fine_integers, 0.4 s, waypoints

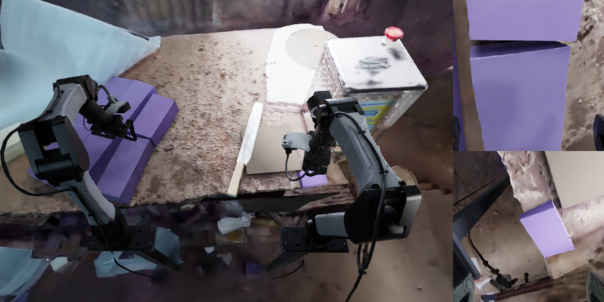R 198 -287 170, -3 -1 -100, 97 -25 -2, 81. L 323 339 116, -1 -30 -95, -27 -92 29, 97. Camera -170 -34 885, 49 1 -87, 1 -100 -1
19820,-28668,16964,-24822,-19148,462,8116,32285,33913,11564,28077,-3903,443,9738

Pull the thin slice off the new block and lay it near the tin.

20488,-28285,17432,-24848,-19184,86,8216,31834,33809,11496,27913,-4027,221,9820
